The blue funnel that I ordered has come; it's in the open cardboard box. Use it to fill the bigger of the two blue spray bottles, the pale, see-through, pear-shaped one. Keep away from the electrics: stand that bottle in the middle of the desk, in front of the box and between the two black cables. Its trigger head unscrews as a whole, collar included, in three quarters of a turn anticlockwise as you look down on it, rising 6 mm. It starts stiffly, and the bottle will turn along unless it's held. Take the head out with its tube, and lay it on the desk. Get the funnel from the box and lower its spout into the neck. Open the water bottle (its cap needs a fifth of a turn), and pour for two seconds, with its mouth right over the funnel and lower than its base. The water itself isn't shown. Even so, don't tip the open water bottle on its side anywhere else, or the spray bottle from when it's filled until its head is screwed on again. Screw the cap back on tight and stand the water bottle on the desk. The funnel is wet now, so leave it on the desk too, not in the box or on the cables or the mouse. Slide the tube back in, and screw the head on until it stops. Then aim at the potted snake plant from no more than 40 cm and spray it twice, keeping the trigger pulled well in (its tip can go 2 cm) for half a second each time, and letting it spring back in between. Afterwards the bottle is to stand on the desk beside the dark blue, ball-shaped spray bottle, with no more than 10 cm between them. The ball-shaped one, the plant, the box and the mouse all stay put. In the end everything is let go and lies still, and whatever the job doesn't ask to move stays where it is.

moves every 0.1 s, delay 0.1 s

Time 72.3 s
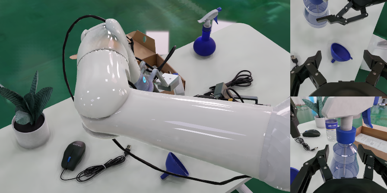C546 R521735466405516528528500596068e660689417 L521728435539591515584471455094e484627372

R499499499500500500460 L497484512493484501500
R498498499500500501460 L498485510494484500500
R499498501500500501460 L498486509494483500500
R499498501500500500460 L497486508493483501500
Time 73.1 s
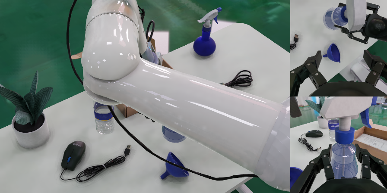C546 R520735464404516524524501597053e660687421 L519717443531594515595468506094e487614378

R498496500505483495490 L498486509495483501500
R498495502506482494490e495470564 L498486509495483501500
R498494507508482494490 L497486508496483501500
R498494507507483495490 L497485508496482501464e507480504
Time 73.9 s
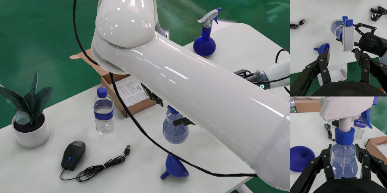C546 R519734458409533474470491595054e647668459 L517705450521596517575473561058e492601383

R491491500505488498490 L497486510498483501500
R492492498502493500490 L498488507498486501500
R493492498501497501490 L498490506498489501500
R495494498 L499495503499494501500
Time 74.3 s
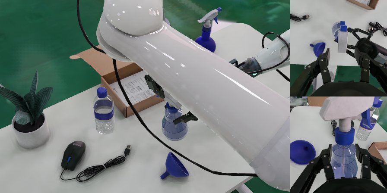C546 R518734458413536466460489591053e637664464 L516700453516597519561475575058e494597385

R497494500
R498496503
R498496502 L498500499
R498496502 L498500499
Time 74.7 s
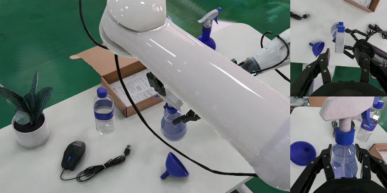C546 R518734458413536466459488591053e636664464 L517699454515597519559476577058e495596385

R498496501
R498496501
R498495501
R497496501
R498496501
R498496501
R498496501
R498496502
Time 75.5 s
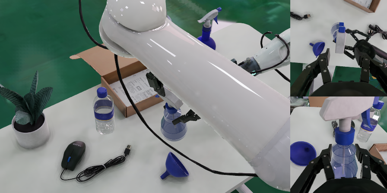C546 R518733458413536466459488591053e636664464 L516699454515597519559476577058e495596385

R498496501
R498495501
R497495501 L501508500501503500487
R497495500 L503516500502506500487
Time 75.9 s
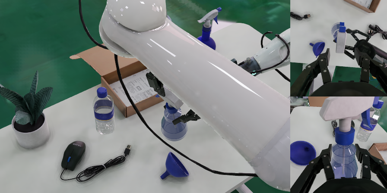C546 R518734458413536466459488591053e636664464 L516699454515597519560476577056e495596385

R498496501 L505525500502506500491
R498496501 L505529501501506500500
R498497502 L505530502500503500500
R498496501 L506529503
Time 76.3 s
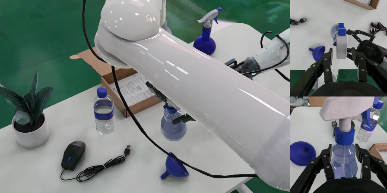C546 R518733458413536466459488591053e636664464 L517708455516597520565474571045e493601385

R498496500 L506518502
R498496500 L504507500
R498497502 L503501500500501500460
R498496502 L502501500500501500460
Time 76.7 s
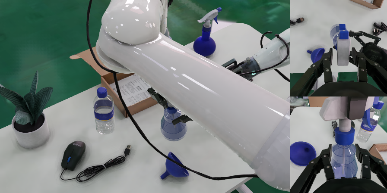C546 R518733458413536466459488591053e636664464 L518714455516597520566475571039e493604386

R498496501 L502501500500501500468
R498495501 L502501499500500500474
R498495500 L502501499500500500475
R497495501 L501501500500500500475
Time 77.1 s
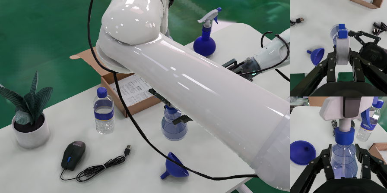C546 R518734458414537466459488591053e636664464 L519714455516597520566475571026e493604386

R497495501
R497495501
R497495501
R497495501 L501502500
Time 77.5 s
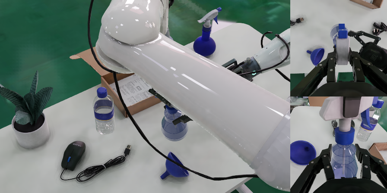C546 R518734458414537466459489591053e636664464 L519714456516597520566475571026e493605386

R497494501 L501502500501510501490
R497494500 L501502500503520504490
R497494500 L501502499505534507490
R497494499 L501502499507547509490
R497494500 L501502499507548510490
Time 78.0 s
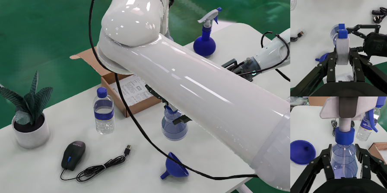C546 R518734458414537466459488591053e637664464 L519714456516597520594479527026e493606386

R497494500 L501502499508548510490
R497494499 L502501499508549510490e498511500
R497494500 L502502499507549510490e499511501
R497495500 L502502500507549510490
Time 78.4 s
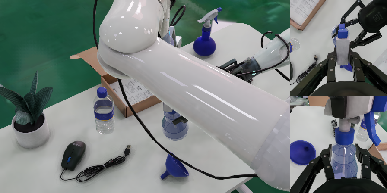C546 R518734458413537466459488591053e637664464 L518715456515597520588496453026e493609386

R497495500 L502502500507548509490
R497494500 L502502499508549509490
R497494500 L502502499508549509490
R497494499 L502501500508548510490
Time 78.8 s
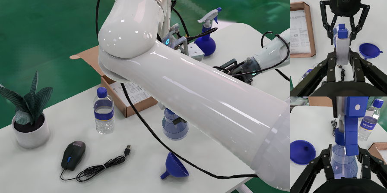C546 R518734458414537466459488591053e637664464 L518715456515597520531514406026e492611387

R497494500 L502501500508548510490
R497494500 L502501500507549510490
R497494499 L502502499507548509490
R496494500 L502502500508548509490
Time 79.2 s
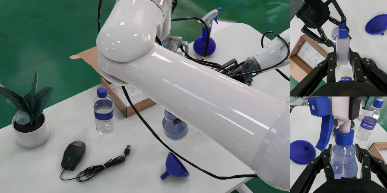C546 R518734458414537466459488591053e637664464 L518715456515597520456525413026e492612386

R497494500 L502502499508549510490
R497494499 L502501499508549510490
R496494499 L502501499507548509490
R496494500 L501501500507548509490
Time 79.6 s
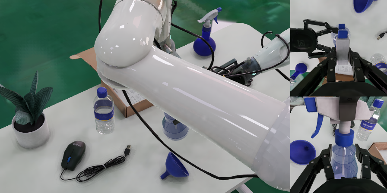C546 R518734458414537466459488591053e637664464 L518716456515597520407521471026e491614385

R497494500 L502501500508548510490
R497494500 L502501500508549510490
R497494500 L502501500508549510490
R497494500 L502502500507548509490
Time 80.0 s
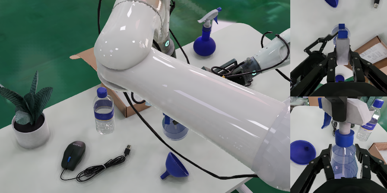C546 R518734458414537466459488591053e637664464 L518716456515597521407507537026e491615385

R497494500 L502502500507549509490e501497501
R497494500 L502501500508549510490e501496500
R496493500 L502500500508548510490
R496493500 L501500499506540508490
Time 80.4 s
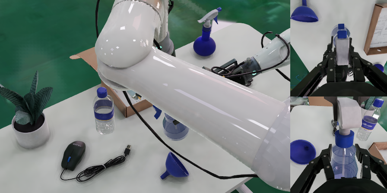C546 R518734458414537466459488591053e637664464 L519716456516597520458488590026e491615386

R497495499 L502501499505532506490
R497495499 L502501499502517503490
R497496499 L502501499500504501490
R498496499 L502501499
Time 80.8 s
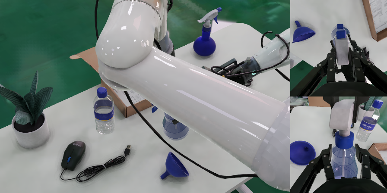C546 R518734458413537466459488591053e637664464 L518716456516597520494481598027e492615386

R498495500 L502500499
R498495500 L502500499
R498495500 L502500499
R498495500 L502500499
R497495500 L502500499
R497495500 L502500499
R497496500
R498496500
